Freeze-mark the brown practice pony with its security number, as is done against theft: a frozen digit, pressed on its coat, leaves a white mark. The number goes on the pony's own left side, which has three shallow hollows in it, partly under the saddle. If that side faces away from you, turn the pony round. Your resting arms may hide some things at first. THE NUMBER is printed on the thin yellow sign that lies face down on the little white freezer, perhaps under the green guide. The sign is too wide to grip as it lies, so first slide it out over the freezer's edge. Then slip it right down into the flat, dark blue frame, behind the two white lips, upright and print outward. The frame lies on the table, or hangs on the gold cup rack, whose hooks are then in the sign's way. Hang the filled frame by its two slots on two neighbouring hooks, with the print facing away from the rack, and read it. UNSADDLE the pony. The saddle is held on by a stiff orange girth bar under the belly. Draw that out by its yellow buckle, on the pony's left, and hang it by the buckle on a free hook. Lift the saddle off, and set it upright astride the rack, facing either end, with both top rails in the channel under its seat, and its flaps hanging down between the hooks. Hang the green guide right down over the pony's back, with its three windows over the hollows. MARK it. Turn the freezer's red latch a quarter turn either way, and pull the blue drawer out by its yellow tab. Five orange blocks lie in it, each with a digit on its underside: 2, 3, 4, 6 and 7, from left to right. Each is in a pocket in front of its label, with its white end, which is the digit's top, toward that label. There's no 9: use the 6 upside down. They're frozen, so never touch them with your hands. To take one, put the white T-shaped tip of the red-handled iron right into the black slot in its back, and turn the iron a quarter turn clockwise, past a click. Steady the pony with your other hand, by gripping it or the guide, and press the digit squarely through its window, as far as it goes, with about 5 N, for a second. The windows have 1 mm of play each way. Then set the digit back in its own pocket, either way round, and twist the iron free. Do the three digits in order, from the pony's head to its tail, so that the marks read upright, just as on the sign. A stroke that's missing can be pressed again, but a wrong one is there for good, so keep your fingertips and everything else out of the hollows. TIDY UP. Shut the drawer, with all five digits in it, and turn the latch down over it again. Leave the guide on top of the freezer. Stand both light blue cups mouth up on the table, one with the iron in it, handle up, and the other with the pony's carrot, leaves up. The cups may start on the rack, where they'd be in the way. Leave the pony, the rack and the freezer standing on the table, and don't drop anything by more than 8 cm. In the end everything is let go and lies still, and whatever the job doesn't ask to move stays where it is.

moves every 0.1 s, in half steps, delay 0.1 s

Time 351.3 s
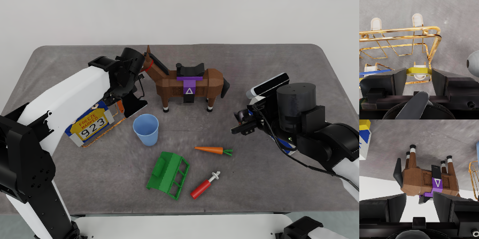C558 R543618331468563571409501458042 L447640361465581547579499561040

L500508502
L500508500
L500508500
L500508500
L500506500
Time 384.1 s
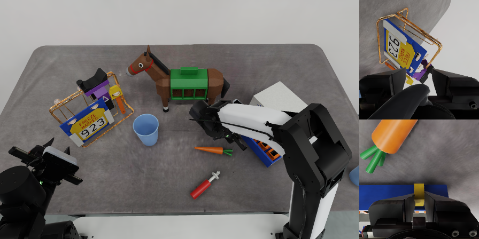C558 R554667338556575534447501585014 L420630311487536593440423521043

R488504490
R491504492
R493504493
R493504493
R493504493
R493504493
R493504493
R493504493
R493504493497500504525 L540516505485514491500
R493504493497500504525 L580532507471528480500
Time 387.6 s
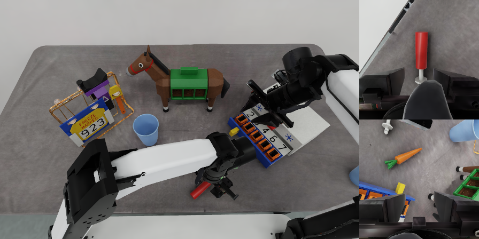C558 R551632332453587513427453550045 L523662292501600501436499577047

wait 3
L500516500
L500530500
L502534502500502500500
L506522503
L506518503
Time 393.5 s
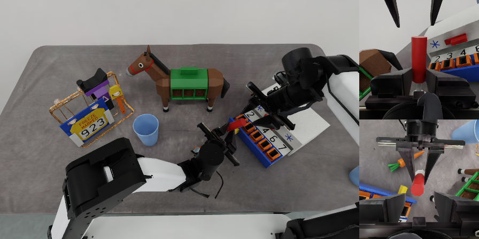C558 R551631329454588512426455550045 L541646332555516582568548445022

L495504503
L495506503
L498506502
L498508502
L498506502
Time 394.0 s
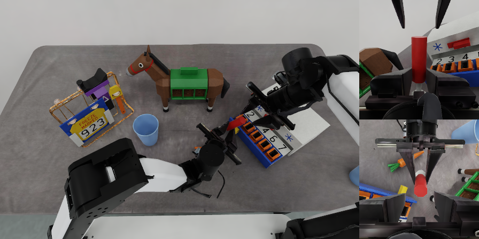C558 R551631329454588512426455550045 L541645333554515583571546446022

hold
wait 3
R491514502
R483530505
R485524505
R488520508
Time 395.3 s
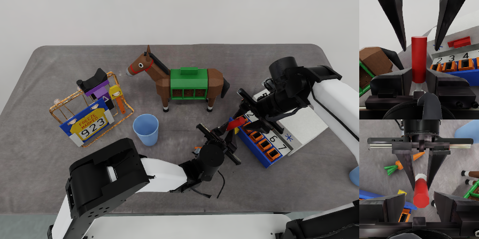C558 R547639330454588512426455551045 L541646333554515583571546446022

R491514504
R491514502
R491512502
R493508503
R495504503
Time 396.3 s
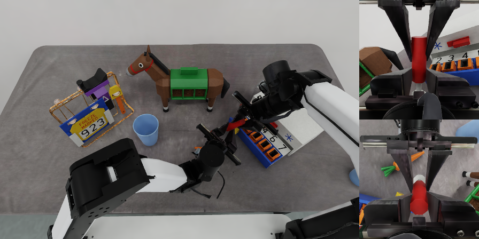C558 R544642331454588512426455550022 L541646333554515583571546446022

R500500500500500500479
R502498500500500500479
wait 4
L500498500500500500527
L500498500500500500527
L500500500500500500523
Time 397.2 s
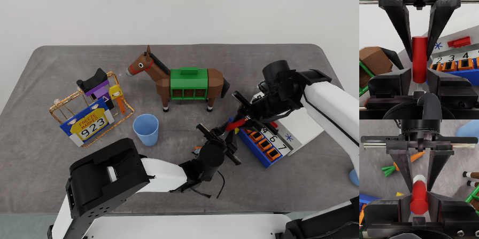C558 R545643331455589511426456551022 L541646333553515583571546446035

R497498504 L502500498500502500505
R497498504
R497498504
hold
L483496472500502502500
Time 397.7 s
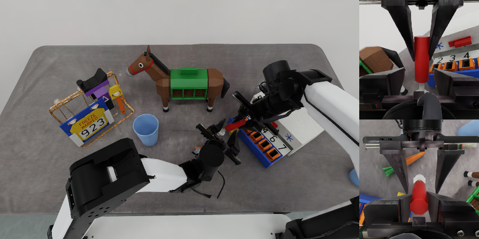C558 R545643331455589511426456551022 L540646333553515583571546447048

L468492445499502504500
R529486495494514487490 L470486452502508531500
R561474489488526475490 L477488473508512556500
R595472483482540464490 L476494500510516575507
R612482476478548457490 L478504508511518583507
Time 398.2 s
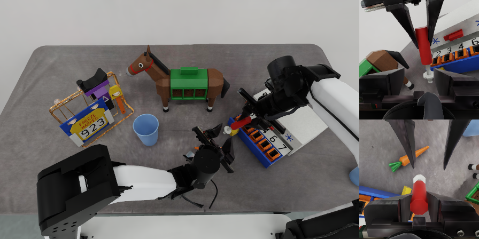C558 R551639330464592512428464559022 L535641326554523581557561445050

R611500474474546456490 L474498518510520585507
R603512472475542459490 L470494521512522586500
R582522475476532465490 L463492526512526586505
R568520476479524470490 L460490529511526583500
R540514483487514481490 L457486535509528583505
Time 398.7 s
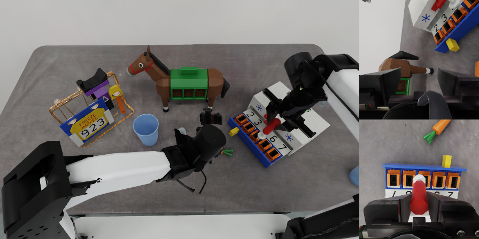C558 R573639326494600503442494582022 L529636332544547577502585447060

R520504490494508491490 L454484538509530583500
R507502493497504495490 L451482544507532583506
R507502493 L450480548507534583500
R507502493 L452482552505536584506
R505502493 L451484556503538584500
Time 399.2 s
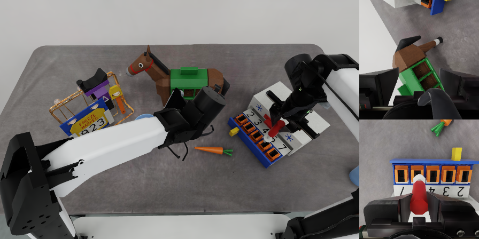C558 R576640324499600500446500584022 L519627345526564572438568462069

R505502495 L454482561501538582506
R503502496 L455480565501540582500
L461480566501540580506
L463480566502538578500
L472486554502532565500
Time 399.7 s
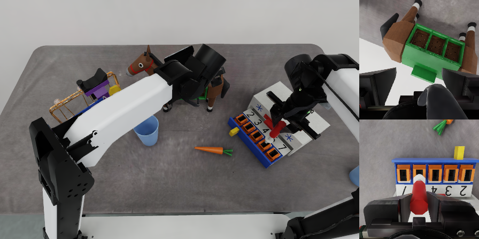C558 R577640324501600499446501584022 L512619362507571570403522488078

L476492542502526553500
L486500522500516533500
L490504508499506516500
L494506499499500508500
L496506499
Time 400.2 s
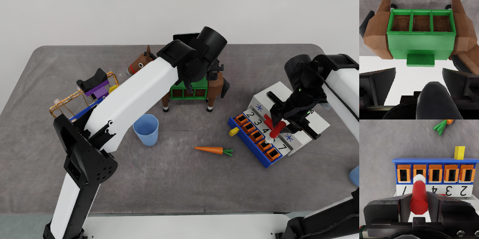C558 R577640324501600499446501584022 L510617367501572570400501500078

L498506502
L498506502
L498504500
hold
hold
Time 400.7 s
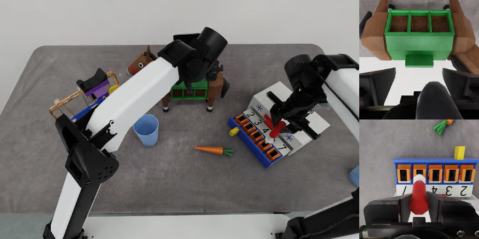C558 R577640324501600499446501584022 L509618367499572570400499499078

hold
R500506500
R498510502
R497510504
R499510506
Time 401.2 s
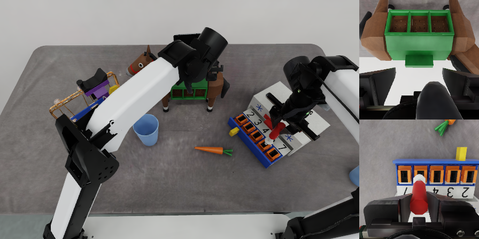C558 R576641323501600498446502584022 L509618367499572570400499499078

R499514504502502502490
R499512504
R499512506
R499512506
R499510504
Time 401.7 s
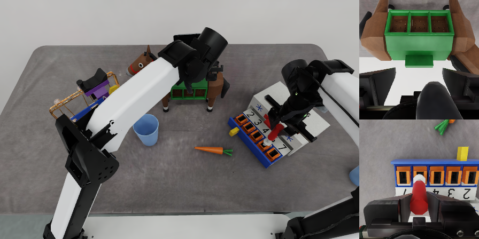C558 R576644324501600498447502585022 L509618367499572570400499499078

R497510504
R497512504
R497512504
R499512504
R499514504
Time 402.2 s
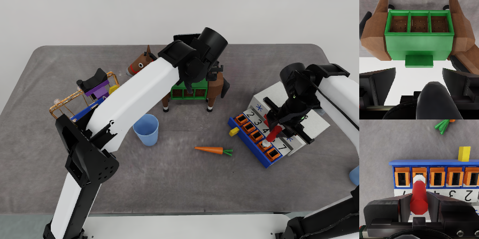C558 R576647324500600498447502585022 L509618367499572570400499499078

R499510504
R499506504
R500506502
R500506502502528500490
R498506502502556500490
R500506502500586502490
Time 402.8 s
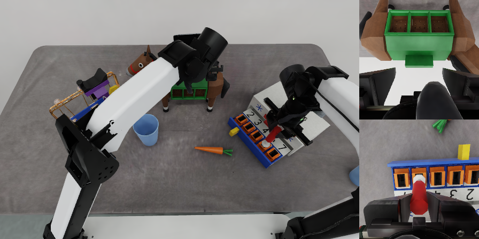C558 R576648323500600499460501592022 L509618367499572570400499499078

R500506502500602502490
R500504502500612502490
R500504502502616502490
R500504502502616502490
R499506504502616500490
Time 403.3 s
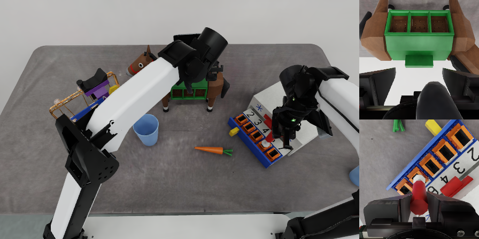C558 R575648322499600499540501592022 L509618367499572570400499499078

R499506504500614500490
R501504504500614500490
R501504504502574500490
R503504505502536500490
R503504505502510500490
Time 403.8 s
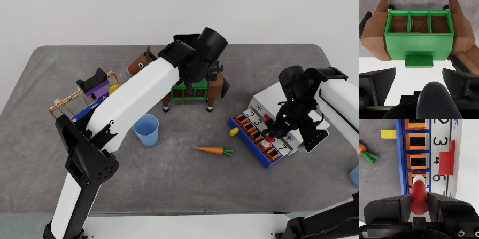C558 R573648322499600500587501550022 L509618367499572570400499499078

R503504505
R501504504
R501504504
R501504506
R501504504
R501486504500498500490 L501516516
R502470502500496500490 L500530531
R502452500 L499536540
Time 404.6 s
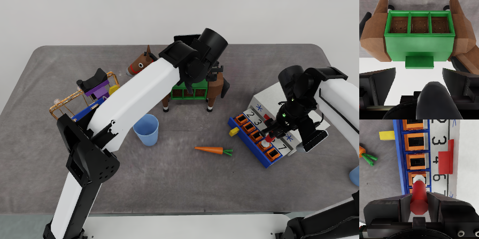C558 R573647322499600499588501548022 L509621369498572569400498498078

R502440500502494498490 L501530539
R498440491503484496490 L504516523
R495440483503474494490 L506502511
R490452478511452486490 L505494505503502496460
R486464477516434479490 L504496503503502496460
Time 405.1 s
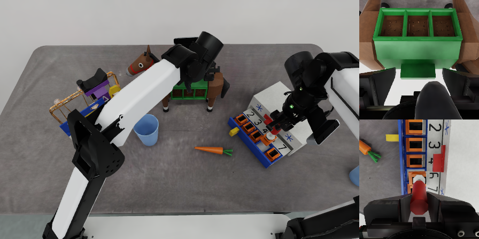C558 R573636323503600505582495557022 L509626374497572570400498498072

R485476481517424473490 L502498502500502498460
R488482490518422471490 L502492502500502498460
R489484496518422469490 L502494502500502498460
R487482502518422467490 L500496502502500498460
R485482505519424465490
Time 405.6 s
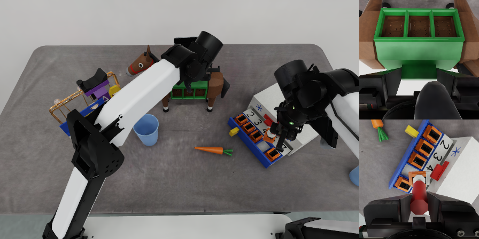C558 R571631319516595526530470590022 L509626374498572570400499499056

R484484509520424461490 L500494500
R481484513520426459490 L500494502
R479484516520428457490 L500494502
R474482520521428455490 L500496500
R471482523521430453490 L500496500
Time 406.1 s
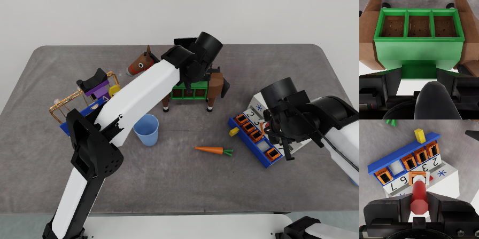C558 R567629322522584550468458585022 L509626374499572570400499499056

R467482524521432451490
R463482524522434449490
R457480524522436447490
R453480524524438446490
R447480523525440444490
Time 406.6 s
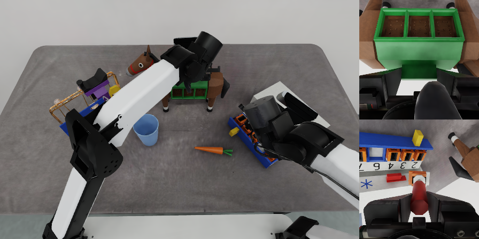C558 R558628328519567571418471549022 L509626374499571570400499499056

R445480522525442442490
R439480519526444440490
R436484516526446438490
R430486513526450436490
R429486511528454436490
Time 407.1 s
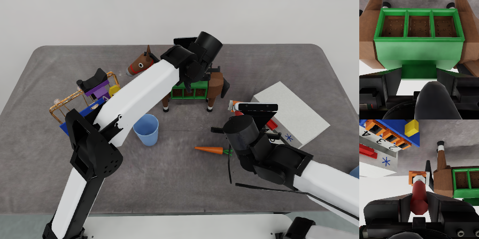C558 R543627331511547587401512506022 L509626374499571570400499499056

R426486506529458434490
R424488504529460432490
R423492500529464432490
R421494497529466430490
R421496497529472430490
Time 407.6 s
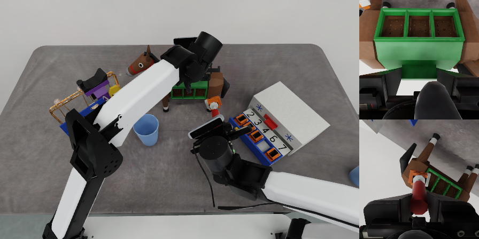C558 R524629331501527596425563483022 L509626374499571570400499499056

R421500497530476428490
R423506500528482428490
R424510502528486428490
R429514509527492432490
R434516514526496438490
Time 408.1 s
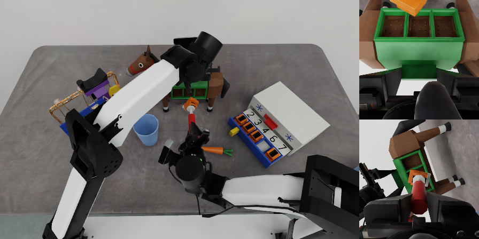C558 R508636331498511599472595489022 L509626374499571570400499499056

R450514517521502451490
R463510515517504464490
R478496510509502483490
R487488504505500495490
R489484502
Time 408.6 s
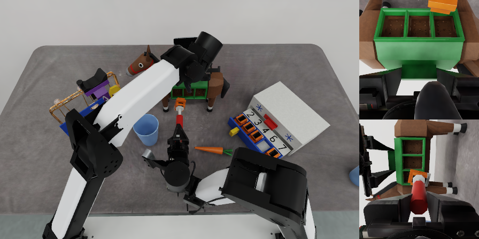C558 R499642334502501600505600499022 L509626374499571570400499499056

R492486500
R492488500503496505490
R492490500503496505490
R492492500
R494496501
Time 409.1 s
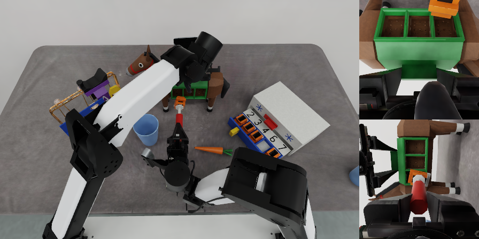C558 R499641334502500600503600500022 L509626374499571570400499499056

R496498499
hold
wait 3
R499502504501500486490
R499504506501500474490
R500504508502500468490
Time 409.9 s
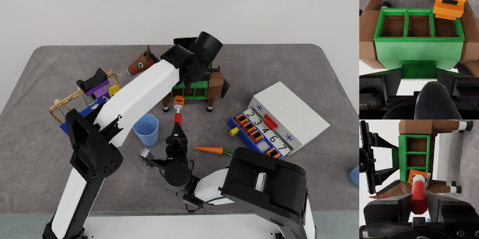C558 R498641334500499600510599501022 L509626374499571570400499499056

R500502510502500468490
R501500506502500480490
R499498504501500492490
hold
hold
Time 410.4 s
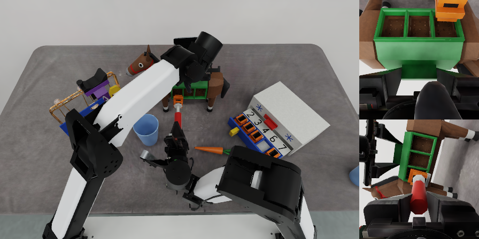C558 R498641335500498600523597502022 L509626374499571570400499499056

hold
R500500508499500496490
R501498516500500492490
R500498520500500492490
R501498518
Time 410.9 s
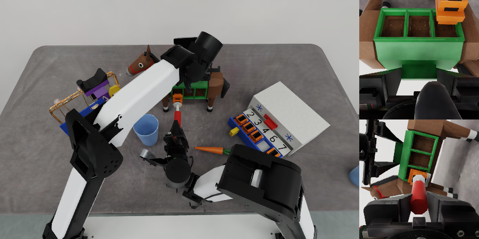C558 R498641337500498600526597502022 L509626374499571570400499499056

R499502518
R499502518
R498502520
R498504520
R499504516
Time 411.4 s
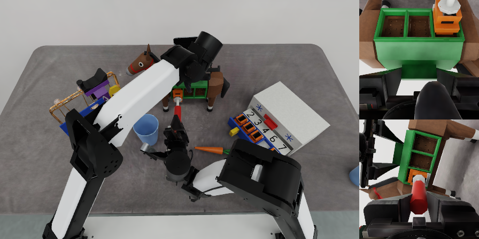C558 R497640341500498600526597502022 L509625375498571571400499498056

R499506516 L503504496
R502508513 L503504494
R502510509 L503504494
R503512507497500495490 L503504494
R503510505 L503504496
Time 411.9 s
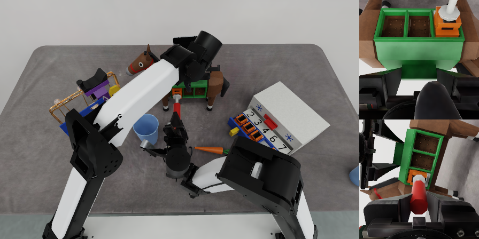C558 R497640343499497600525597503022 L509625375498571571400500498056

R503510507 L503504496
R503510507 L503502496
R503510507 L503502496
R503508507 L503502496
R503508505 L503504496
R503508505 L503502496
R503508505 L503502496
R503508505 L503502496
R503508505
R503508505
R503508505
R503508505
R503508505
R501508504
R504508503
R504508503
R500500500500500500490
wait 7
R501502486
R501502472
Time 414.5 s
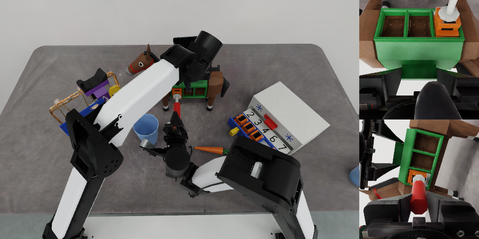C558 R497640343500497600525597503022 L509625374498571571400499498056

R501504462
R502502458 L497498507
R501500449 L496496509
R502496443 L496496509
R509490451496498499490 L497496507
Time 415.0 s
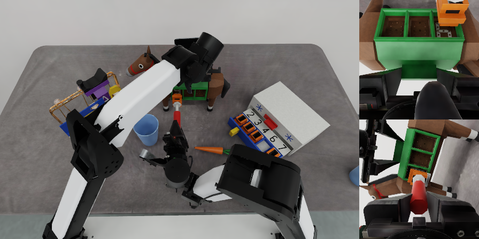C558 R497642335499498600528596502022 L510626373499572569400499499056

R515484464493494497490 L497496507
R531492487480490496490 L497496506
R544506502471486494490 L497498504
R564518506462490499490 L497498504
R577526502456494506490
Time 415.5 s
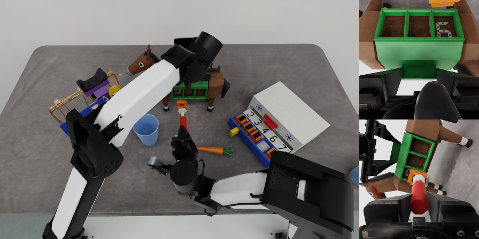C558 R506641331492516598533593487022 L510626374499571570400500499056

R587522500452504517490
R591516501452512526490
R593498501453524536490
R591482503451530542490
R587454504454538548490
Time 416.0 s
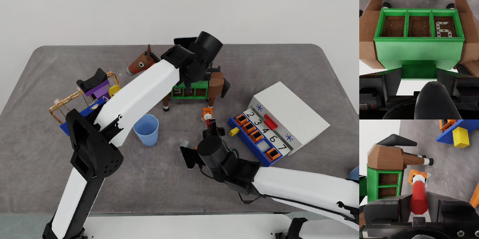C558 R528643333496551586511586449022 L510626374499571570400500499056

R585442504456542549490
R586442498455546543490
R585448492452548538490
R583466483447548531490
R580480476446548529490
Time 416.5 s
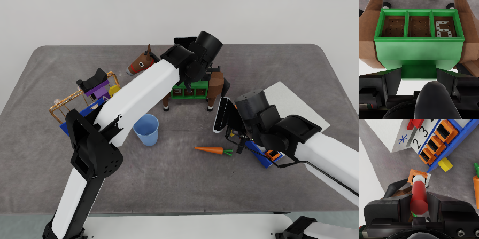C558 R551631335505579561462558428022 L510625374499571570400500499056

R575502471445546524490
R568512472445546522490
R562524473446544518490
R558530472448544519490
R545528476457536514490
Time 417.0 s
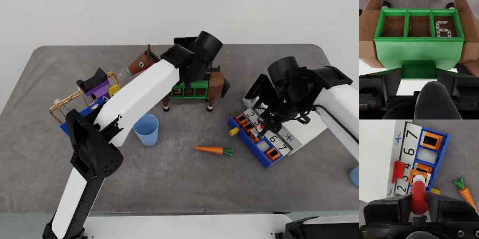C558 R568636330506598521431519431022 L509625374499571570400500499056

R534522480465530512490
R514508490482516509490
R503498496495504505490
R494492501
R495492503
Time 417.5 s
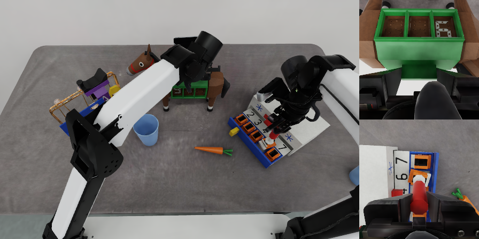C558 R575641326502600499418501443022 L509625374499571570400500499056

R495492503
R495492503
R496496501
hold
hold
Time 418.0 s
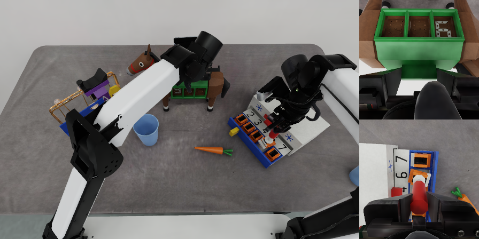C558 R574640327501600501419501442022 L509625374499571570400499499056

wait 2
R500506502500490500490
R500512502500480498490
R500512502500482498490
R502514500498486498490
R504518501498488498490
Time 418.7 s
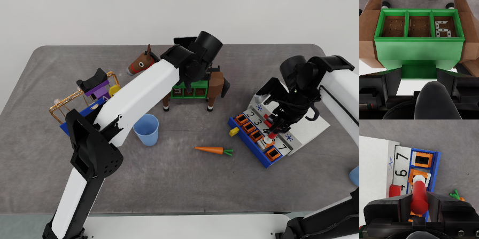C558 R574641327501600501425502434022 L509625374499571570400499499056

R504516501498492498490
R504516501
R504516501
R502514498
R504516499
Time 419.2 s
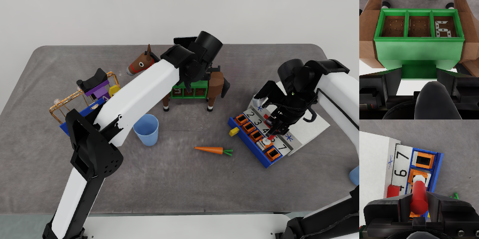C558 R574644327501600501428502431022 L509625374499571570400499499056

R504518499
R504514499
R504514501
R504518501
R504516501
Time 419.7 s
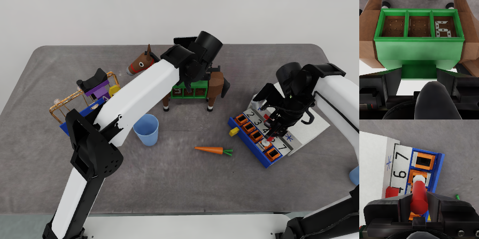C558 R574647327501600501428502431022 L509625374499571570400499499056

R502510500
R502508500
R504508501498478500490
R502508500498454498490
R502508498498426498490
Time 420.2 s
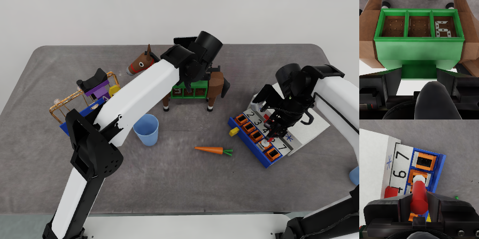C558 R573647327501600501436501423022 L509625374499571570400499499056

R502508498498410498490
R504508499498402498490
R504508499498400498490
R504508499498400498490
R504508499498400498490
